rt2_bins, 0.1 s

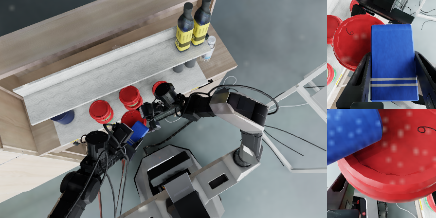R 306 19 325, 13 91 -38, 99 -14 0, 75. L 253 45 401, 29 -72 -63, -92 -39 2, 49. Camera 99 14 1117, 25 -14 -96, -48 -88 0

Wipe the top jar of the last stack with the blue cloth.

0 128 128 128 128 128 128 116 128 139 127 110 134 142 177
